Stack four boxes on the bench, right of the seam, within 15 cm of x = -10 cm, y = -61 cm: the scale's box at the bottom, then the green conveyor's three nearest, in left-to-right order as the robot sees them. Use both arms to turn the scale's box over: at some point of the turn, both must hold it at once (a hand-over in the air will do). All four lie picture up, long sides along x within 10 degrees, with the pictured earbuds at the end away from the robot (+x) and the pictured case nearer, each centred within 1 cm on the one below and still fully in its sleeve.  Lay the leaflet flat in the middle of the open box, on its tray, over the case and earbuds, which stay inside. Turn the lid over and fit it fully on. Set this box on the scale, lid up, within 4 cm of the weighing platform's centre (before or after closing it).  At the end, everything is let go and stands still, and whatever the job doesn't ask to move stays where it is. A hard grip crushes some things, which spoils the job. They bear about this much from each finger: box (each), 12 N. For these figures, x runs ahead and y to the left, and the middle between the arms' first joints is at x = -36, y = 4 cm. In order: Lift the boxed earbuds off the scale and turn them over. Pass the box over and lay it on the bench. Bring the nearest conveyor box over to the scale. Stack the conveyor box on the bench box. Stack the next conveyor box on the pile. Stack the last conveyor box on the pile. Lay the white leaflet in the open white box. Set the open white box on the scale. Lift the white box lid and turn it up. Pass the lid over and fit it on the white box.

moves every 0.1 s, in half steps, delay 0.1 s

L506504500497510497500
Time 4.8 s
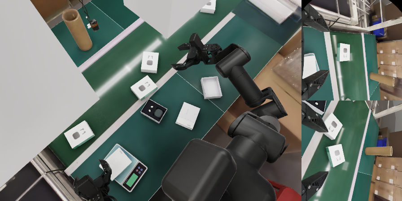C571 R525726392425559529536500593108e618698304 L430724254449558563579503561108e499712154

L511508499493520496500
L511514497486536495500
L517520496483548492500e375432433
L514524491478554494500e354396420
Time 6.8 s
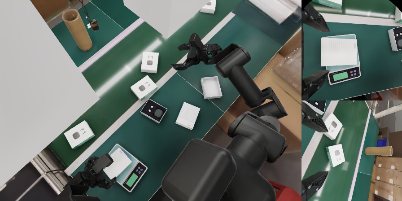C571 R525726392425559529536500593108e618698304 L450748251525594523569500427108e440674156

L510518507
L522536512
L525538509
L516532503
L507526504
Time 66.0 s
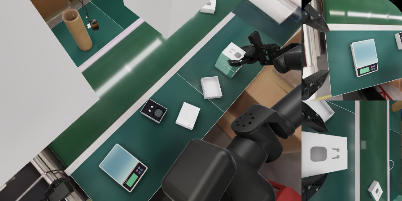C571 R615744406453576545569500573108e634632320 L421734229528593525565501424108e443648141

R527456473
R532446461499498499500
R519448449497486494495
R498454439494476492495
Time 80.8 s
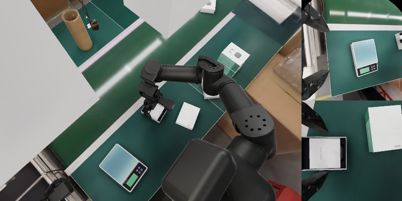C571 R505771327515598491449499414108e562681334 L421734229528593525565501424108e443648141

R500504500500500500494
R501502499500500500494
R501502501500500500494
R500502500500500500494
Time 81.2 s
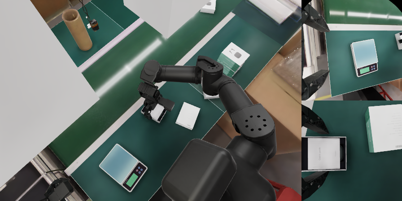C571 R505771328515599491449500414101e562681334 L421734229528593525565501424108e443648141

R501500499500500500494
R501500499500500500494
R501500499500500500494
R500500500500500500494
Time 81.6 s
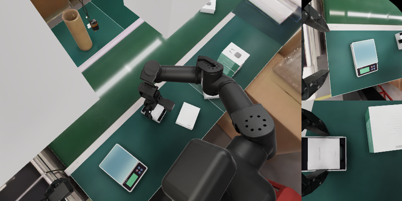C571 R505772328515599491449500414094e562681334 L421734229528593525565501424108e443648141

R500500500500500500494
R500500500500500500494
hold
hold
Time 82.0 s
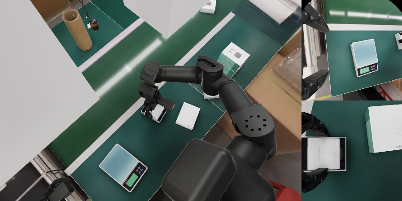C571 R505772328515599491449500414088e562681334 L421734229528593525565501424108e443648141

hold
R498480496500502500495
R497460492500504500507
R480444474501510501500
R467434456501518501500
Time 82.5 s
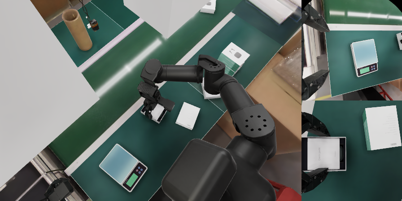C571 R504767326515598491446500416088e563680335 L421734229528593525565501424108e443648141

R451440423499530501500
R438450407500538500500
R432462387499542501500
R426470379499542501500e468512485
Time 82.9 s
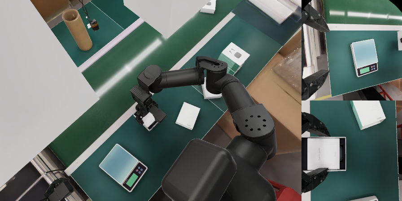C571 R494756311512599488427501432088e564681335 L421734229528593525565501424108e443648141

R427478378499542501500e454514480
R424482381501542501500
R426490379499544501500
R428498371497544500500
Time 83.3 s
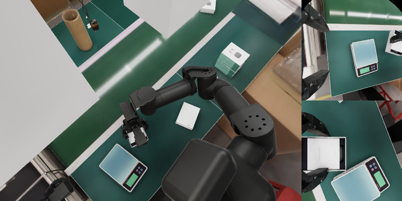C571 R478752288507599485408500460088e555685329 L421734229528593525565501424108e443648141

R430508375497544500500e416520435
R428512373499542501500e408510428
R439520400503536500500
R447526412500530500500
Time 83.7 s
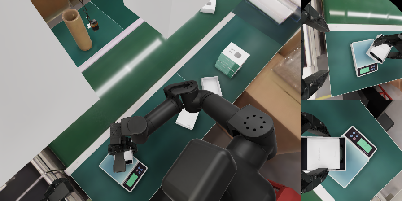C571 R463754265501599483400500493088e540690316 L421734229528593525565501424108e443648141

R467534441499520499500
R482534463500512500500e473498470
R494524486e484490494
R496512499
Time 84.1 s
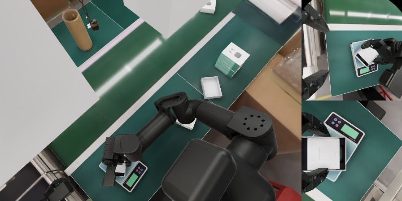C571 R457760254499598482400500506088e532692306 L421734229528593525565501424108e443648141

R496506502500500500520
R499502499500498500520
R500500497500498500517
R499500499500500500507
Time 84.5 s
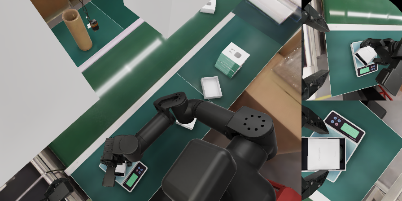C571 R457761254499598483400500506104e532692306 L421734229528593525565501424108e443648141

hold
hold
hold
R500484503
R500466506
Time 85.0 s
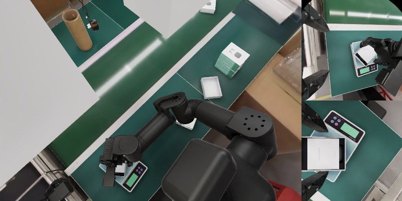C571 R457761254499598483400500506108e531691306 L421734229528593525565501424108e443648141

R502440513
R503424521
R517424534e504452555
R535430545499498501500e521448570
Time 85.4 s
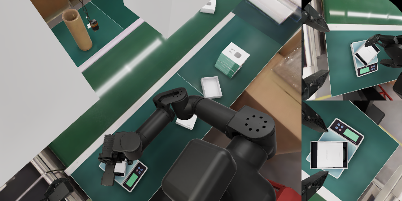C571 R459749256500598482400501506108e532687311 L421734229528593525565501424108e443648141

R562452566
R582470574499498501500
R598484580496498502500
R603490580494496500500e617474579
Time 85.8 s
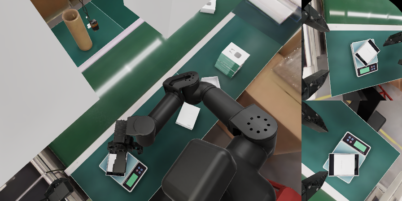C571 R472741269499598481400500504108e543681325 L421734229528593525565501424108e443648141

R606496579e625466570
R601494585499498501500
R603498580496498502500
R605500581497498500500
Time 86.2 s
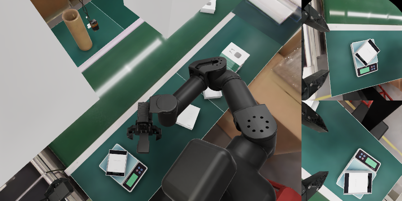C571 R493740284499597478400500501108e569675338 L421734229528593525565501424108e443648141

R606504582497498500500
R606506582497498500500
R608508584497500497500
R606508582497500497500
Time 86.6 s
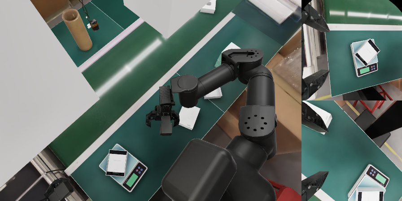C571 R514741300500597475400499498108e597665340 L421734229528593525565501424108e443648141

R604512585499500499500
R606516585499500499500
R608518584497500497500
R611520583497500497500
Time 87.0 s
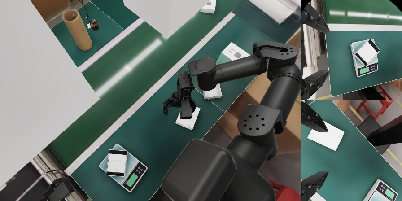C571 R534743315500596472400499496108e616653335 L421734229528593525565501424108e443648141

R609524582497500497500
R609526582497498497500
R608528581
R609528582497500497500
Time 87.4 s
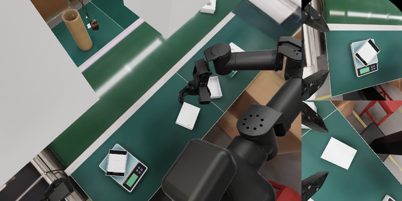C571 R554747331500595470400498494108e624646330 L421734229528593525565501424108e443648141

R610530578496498496500
R609534579
R599534573497500497500
R593532567496500499500
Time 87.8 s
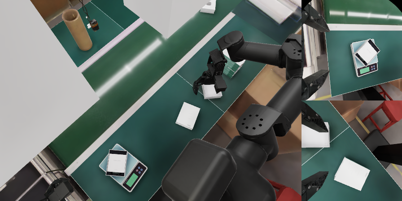C571 R575752347502595468400499492108e624646330 L421734229528593525565501424108e443648141

R569528552
R553522537498500496500
R525510517
R507504507
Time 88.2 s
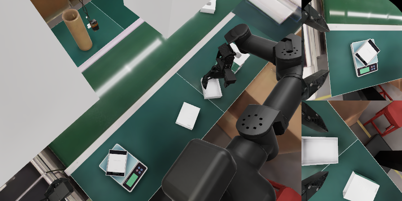C571 R588757356503594466400500491108e620652333 L421734229528593525565501424108e443648141

hold
hold
hold
R507522498500498500500
R514544496500496500500
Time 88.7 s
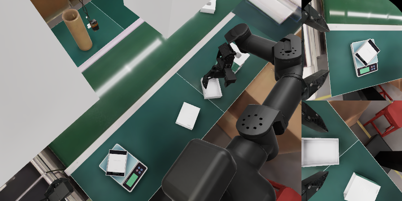C571 R588758357503594466400500491108e619653333 L421734229528593525565501424108e443648141

R514546488
R508536485
R505532488
R505532486
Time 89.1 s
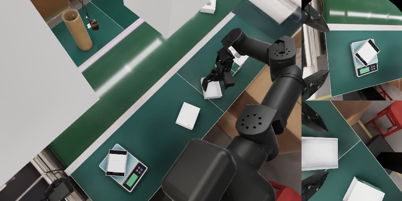C571 R589766355503594466401499490108e617655334 L421734229528593525565501424108e443648141

R505530486
R505528486
R504520490500500500495
R504514493500500500495
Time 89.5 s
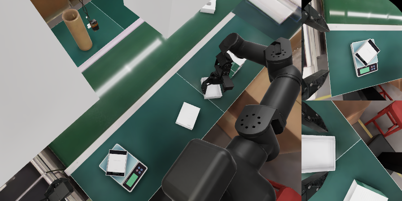C571 R590771353503594466401499490108e616657334 L421734229528593525565501424108e443648141

R504508496499500499494
R504504496499500499494
R503502497500500500494
R503500497500500500494
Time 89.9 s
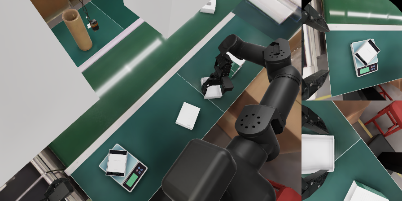C571 R590772353503594466401499490101e616658334 L421734229528593525565501424108e443648141

R507500498500500500494
R506500500500500497494
R504500498500500497494
hold
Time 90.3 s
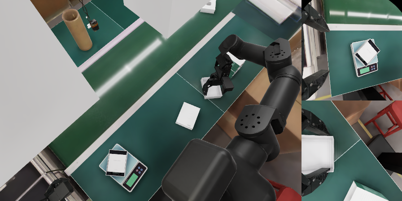C571 R590772353504594466401500490094e616658334 L421734229528593525565501424108e443648141

hold
hold
R497482497500502500495 L506494505496494496500
R496462496500504497507 L515490511493488493500
R483440492501514490500 L530482527488482486500
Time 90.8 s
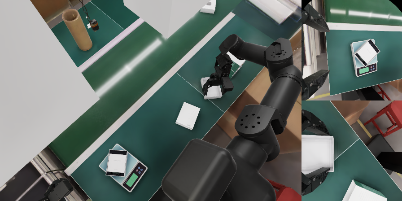C571 R590770352504594465400501491093e618656333 L422733229529593524568498427108e442648142

R464428486501524484500 L543480533482474481500
R443430470499536477500 L549476541480470477500
R427436464497546470500 L552476544482468475500
R411440455493550469500 L552478544480468474500
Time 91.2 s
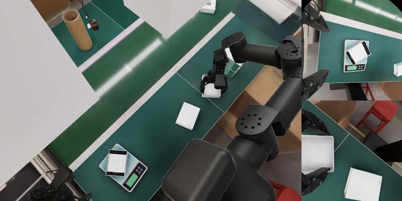C571 R582758348510593463402516514093e623649331 L431730235539590519580477444108e437645149

R407444454490552469500 L550482543482466473500
R406448455487552470500 L548486543486466471500
R403450456483552471500 L549488541487466470500
R401454457480552474500 L549490541488466468500
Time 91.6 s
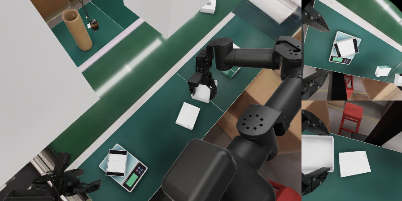C571 R565748339515585450422541547093e621649332 L443726244553582521583454469108e431642160

R401456457479554476500 L552492541491466468500e490524526
R401458457475554477500 L550494540493464466500e494532516
R401458457472554480500 L555496541494464465500
R403462461469554483500 L550500540495466466500
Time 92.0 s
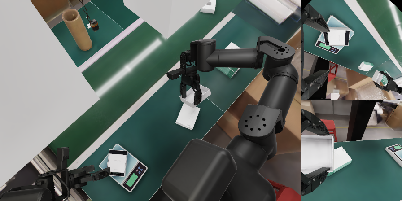C571 R546740329506573432455563563093e611656337 L454723253565569532574434493108e429646165

R405464463468554488500e457540509 L550500540498466466500
R405468463467554492500e466544502 L552502541502464464500
R407472457464556492500 L553508537504464466500
R409476458463556496500 L556510534507466466500
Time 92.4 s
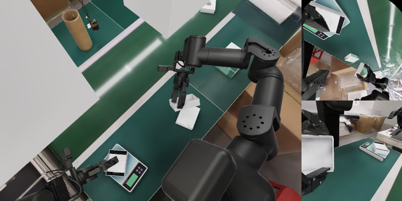C571 R527733320482555419487581558093e603663339 L464722263569552550556417508108e430651163

R409476461463556499500 L558510534507466466500
R412480464462556503500 L560512532510466466500
R412482464462556506500 L561512534512466465500
R415490463462558509500 L563514532514466467500
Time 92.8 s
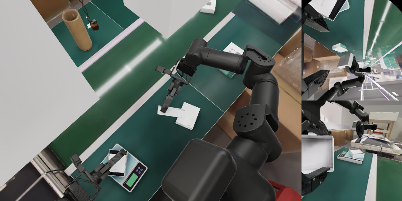C571 R507728311449533421506593536093e603672336 L474722272564531571532406512108e433657158

R419494462464558513500 L564516533515466468500e518558492
R430500458467552513500 L564516531517470469500e517566502
R435502458470548513500 L560516529515472471500
R447500466478536512500 L546514520512478478500
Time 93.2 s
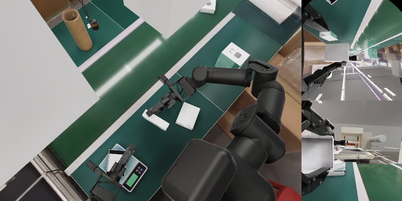C571 R490726305419510443505599510093e612679328 L484724280548509587510401505108e436667157

R464500471482526511500 L537512512509484484500
R480496490492514506500 L519508506505492491500
R496496496 L513504501
R497494506
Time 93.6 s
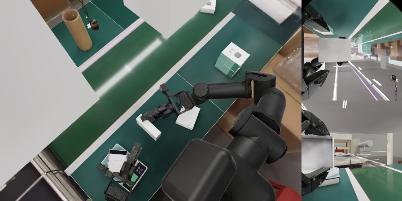C571 R484727300411501455501600500093e615684323 L489726283540500592500400499108e438675160

R497494506
R497494506
R497494506
R499496504
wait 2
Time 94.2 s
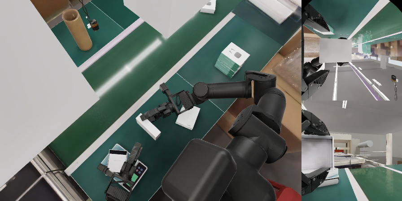C571 R483726301410501456501600501093e615684323 L490726283540500592500400499108e438675161

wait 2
L508500518
L518500537503500500500
L525498547
L524500548
L519500541
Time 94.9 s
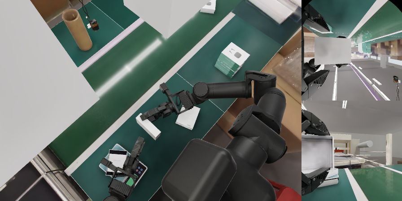C571 R483726301410501456500600501093e615684323 L493726290540499592500400498108e438679166

L516498533
L513500528
L513500528
L511500526
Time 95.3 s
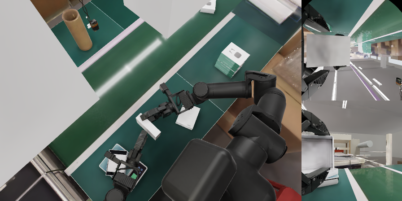C571 R483726301410501456500600501093e615684323 L496726297540498592500400498108e438683172

L511500526
L507500519500500500495e509514508
L503500511500500500495e507512501
L502500504500500500495
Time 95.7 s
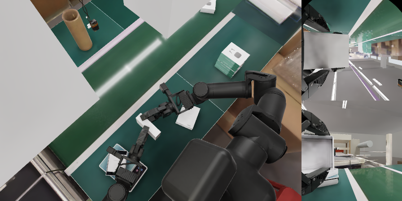C571 R483726301410501456500600501093e615684323 L498726301540498592500400498106e439685175

L503500500500502500494
L501500499500502500494
L499500501500500503494
L499500501501500501494
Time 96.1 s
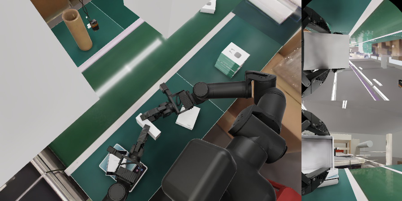C571 R483726301410501456500600501093e615684323 L498726301541499591500400498099e439686175

L500498500500500500494
L500500500500500500494
L500500500500500500495
hold
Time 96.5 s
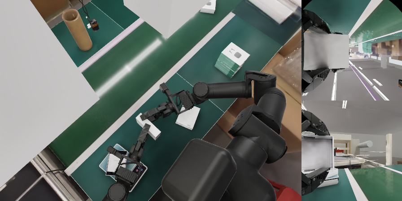C571 R483726301410501456500600501093e615684323 L498726301541498591500400498093e439686175

hold
R500500500500500500516 L500500500500500500495
R500500500500500500516 L500500500500500500507
R500502500500500500513
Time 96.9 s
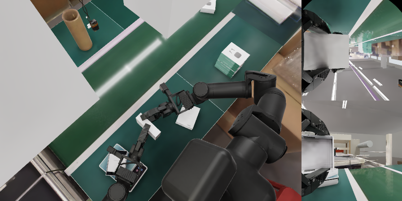C571 R483726301410501456500600501098e615684323 L498726301541498591500400498093e439686175

R500502500500500500506
hold
hold
hold
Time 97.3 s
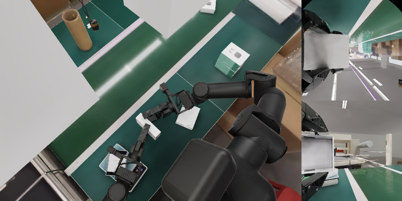C571 R483726301410501456500600501109e615684323 L498726301541498591500400498093e439685175

hold
R516500506 L490500481497502503500
R529498513 L484498461495504506500
R552496526 L474500445485512516500
R568488535 L471502436479518524500
R582484549 L461500438474524538500
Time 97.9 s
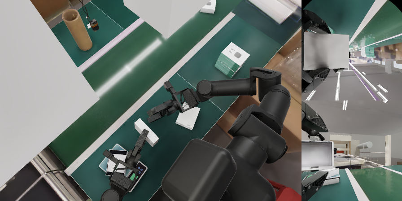C571 R490725305410500456499600500109e618678324 L495727293546509588508400506093e437678168

R588480555 L466502439467530546500
R588486558 L463498442470532551500
R584492556 L460500445473534554500
R566502543 L462508444476534556500
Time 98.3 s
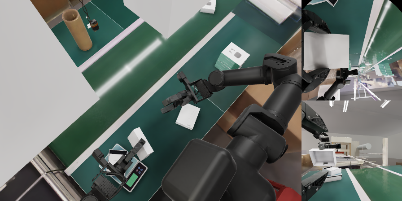C571 R507720315410499456499600500109e623662328 L489730279555545570542412524093e433664161

R551510533 L462508447478532558500e493476505
R528510514 L463516445482532559500e493486507
R510506504 L466518448485534559500
L470526444486534560500
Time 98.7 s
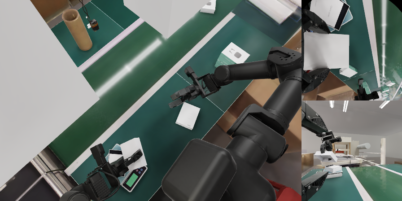C571 R515721321410500456500600501109e624655329 L481734267542577548579443522093e432658162

L470526446492536560500
L474532445495534557500
L476532449497530554500
L486526458498524538500
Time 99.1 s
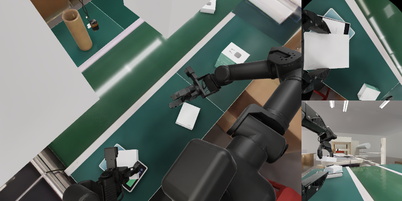C571 R515721321410500456500600501109e624655330 L473741256514592536599484503093e430656165

L494520468499518526500
L499512483499508513500
L505506491
L503502497
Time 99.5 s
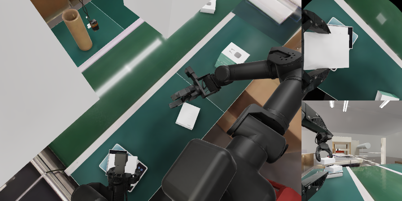C571 R515721321410500456500600501109e624655330 L471744251502594535600500493093e430657165

hold
hold
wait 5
L481500507504500496500
L464500513507500490500
